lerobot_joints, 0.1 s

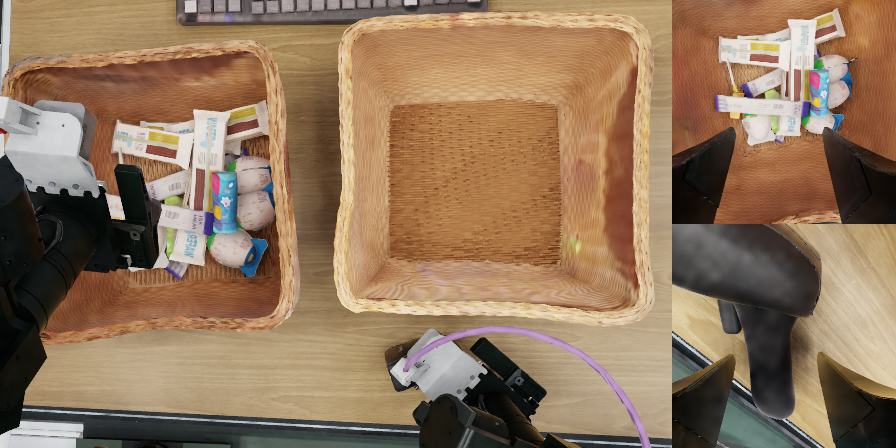R joints 66 74 33 -24 9 15, 113 -94 27, 28 30 -91, 76 -65 2, 66. L joints -7 73 72 -48 -2 -1, 323 274 225, 64 -5 -77, -8 -100 0, 71. Camera 286 -11 855, 3 11 -99, 2 -99 -11
{"right_j1.pos": 65.7, "right_j2.pos": 74.4, "right_j3.pos": 32.7, "right_j4.pos": -23.8, "right_j5.pos": 9.2, "right_j6.pos": 14.6, "right_grip.pos": 81, "left_j1.pos": -7.3, "left_j2.pos": 72.7, "left_j3.pos": 72.1, "left_j4.pos": -48.2, "left_j5.pos": -1.6, "left_j6.pos": -1.3, "left_grip.pos": 86}

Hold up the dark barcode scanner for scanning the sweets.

{"right_j1.pos": 65.0, "right_j2.pos": 75.0, "right_j3.pos": 32.6, "right_j4.pos": -23.3, "right_j5.pos": 7.6, "right_j6.pos": 14.6, "right_grip.pos": 80, "left_j1.pos": -7.3, "left_j2.pos": 72.7, "left_j3.pos": 72.1, "left_j4.pos": -48.2, "left_j5.pos": -1.6, "left_j6.pos": -1.3, "left_grip.pos": 85}
